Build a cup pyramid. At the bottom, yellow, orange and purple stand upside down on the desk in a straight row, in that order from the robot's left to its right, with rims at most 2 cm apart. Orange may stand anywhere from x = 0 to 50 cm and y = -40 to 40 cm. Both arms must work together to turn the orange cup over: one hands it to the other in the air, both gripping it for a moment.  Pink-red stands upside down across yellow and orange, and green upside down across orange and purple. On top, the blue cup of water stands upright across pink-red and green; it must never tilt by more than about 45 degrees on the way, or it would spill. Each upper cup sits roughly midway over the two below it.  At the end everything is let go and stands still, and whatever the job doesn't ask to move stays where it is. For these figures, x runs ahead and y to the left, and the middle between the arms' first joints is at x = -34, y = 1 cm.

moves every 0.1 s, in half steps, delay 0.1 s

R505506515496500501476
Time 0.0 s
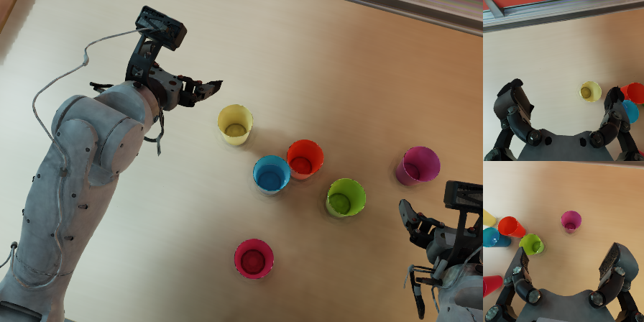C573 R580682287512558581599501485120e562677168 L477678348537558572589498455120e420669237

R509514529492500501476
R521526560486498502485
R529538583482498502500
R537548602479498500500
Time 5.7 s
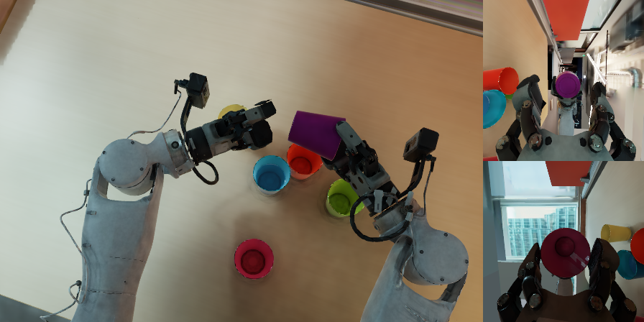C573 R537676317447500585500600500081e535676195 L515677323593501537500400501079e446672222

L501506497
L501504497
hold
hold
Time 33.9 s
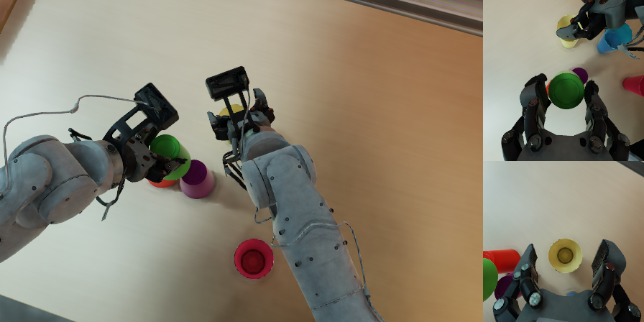C573 R494706341469559575592500539096e544663222 L467693314546578543569500428058e379646235

R499556498 L502530499
R499558496 L501530497
R501552496 L501526497
R499534498 L502520499
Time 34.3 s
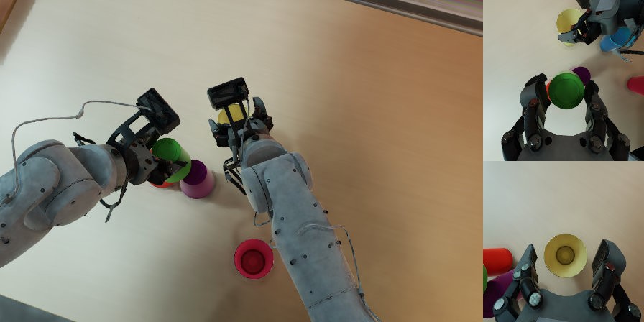C573 R494716340469559575592500539096e543662223 L467698314546578543569500427058e380647235

R500524500 L502514499
R498510501 L502506499
hold
hold
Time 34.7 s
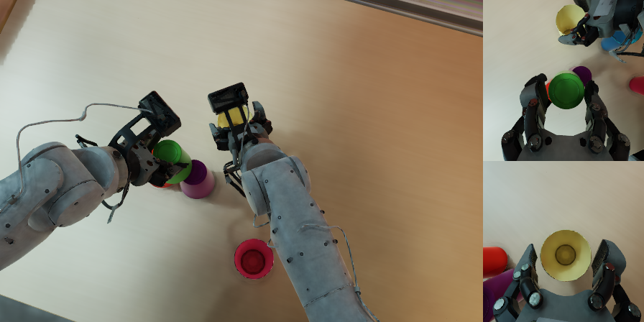C573 R494719340469559574592500539096e542662223 L467700314546578543569500428058e380648234

hold
R500500500500500500460 L500502500500500500520
R500500500500500500460 L500502500500500500520
R500500500500500500460 L500502500500500500518
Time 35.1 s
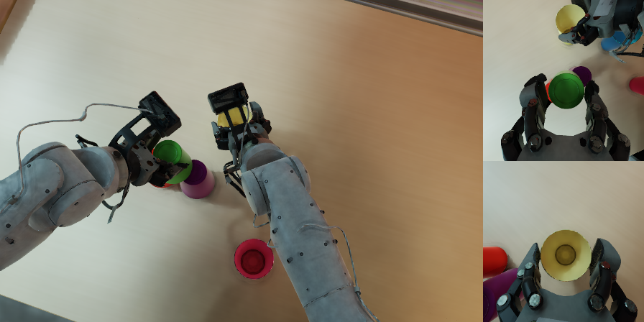C573 R494719340469559574592500539081e542662223 L468700314546578543569500428073e380648234

R500500500500500500460 L499500498500500500505
R500500500500500500460 L499500498
R500500500500500500460
hold
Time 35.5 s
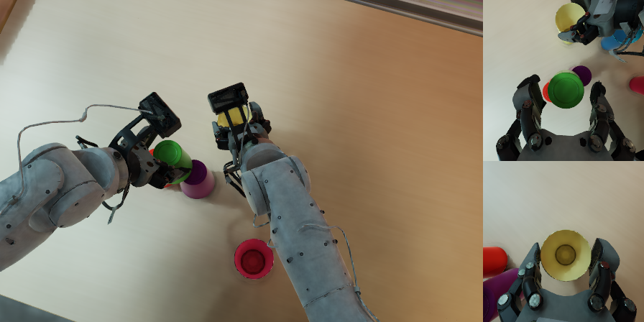C573 R494719340469559574592500539081e542662223 L468700314546578543569500428077e380648234

R500482500501502502490 L501480502
R500464500501502504490 L501462502499500496500
R507442496499508523490 L506438506489494480500
R517432493498514540490 L507426508481488468500
R531432486498520553490 L516426516473484456500
